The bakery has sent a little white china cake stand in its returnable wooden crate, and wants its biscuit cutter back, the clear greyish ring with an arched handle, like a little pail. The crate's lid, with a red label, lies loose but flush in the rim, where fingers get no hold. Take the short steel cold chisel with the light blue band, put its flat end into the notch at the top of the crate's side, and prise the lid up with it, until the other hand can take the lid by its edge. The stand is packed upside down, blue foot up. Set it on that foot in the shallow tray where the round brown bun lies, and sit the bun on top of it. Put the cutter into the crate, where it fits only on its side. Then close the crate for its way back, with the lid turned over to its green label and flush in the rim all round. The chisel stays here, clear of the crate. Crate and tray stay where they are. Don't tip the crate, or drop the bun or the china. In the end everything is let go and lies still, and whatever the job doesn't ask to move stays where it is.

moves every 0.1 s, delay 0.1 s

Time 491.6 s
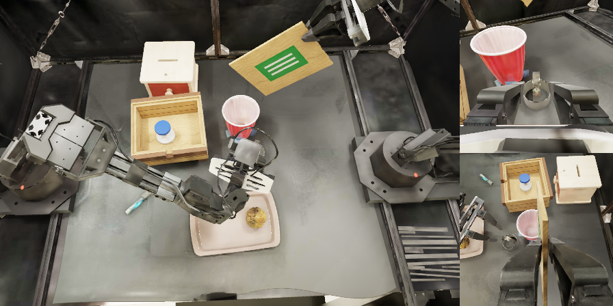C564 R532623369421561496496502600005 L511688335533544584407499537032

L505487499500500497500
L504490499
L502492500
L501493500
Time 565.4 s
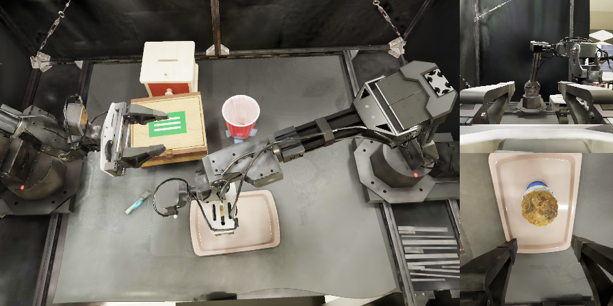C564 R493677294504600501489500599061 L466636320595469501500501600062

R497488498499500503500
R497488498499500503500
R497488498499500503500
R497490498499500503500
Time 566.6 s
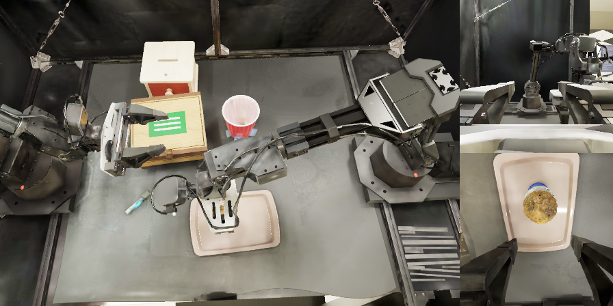C564 R492674294501600500489501599061 L466636320595469501500501600062

hold
hold
hold
hold
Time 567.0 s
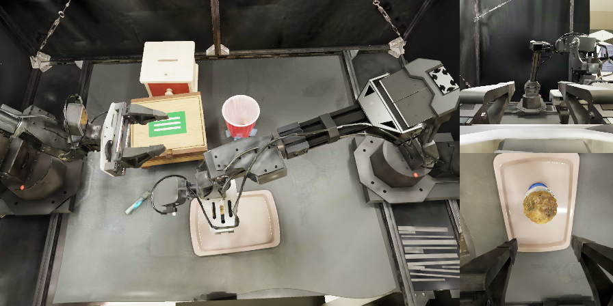C564 R492674294501600499489501599061 L466636320595469501500501600062

hold
hold
hold
hold
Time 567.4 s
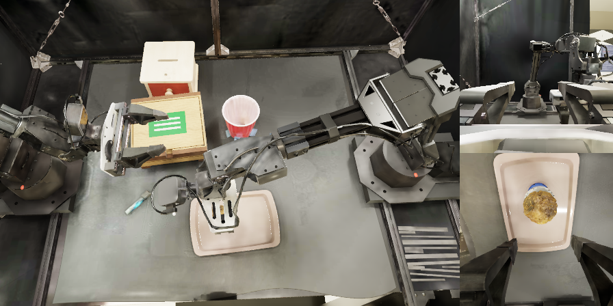C564 R492674294501600499489501599061 L466636320595469501500501600062

done
